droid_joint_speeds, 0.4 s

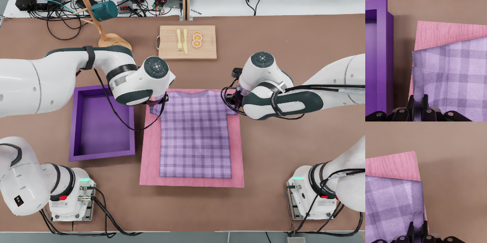R joints 52 1 -10 -147 1 149 50, 332 -223 114, 0 0 -100, -15 -99 0, 12. L joints -57 1 2 -135 18 130 -72, 316 165 184, 14 18 -97, 9 -98 -17, 12. Camera -87 23 1038, 35 1 -94, -1 -100 -1

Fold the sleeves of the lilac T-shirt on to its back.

[0.00, 0.00, 0.00, 0.00, 0.00, 0.00, 0.00, 1.00, -0.18, 0.62, -0.08, 0.79, 0.13, -0.69, 0.07, 1.00]
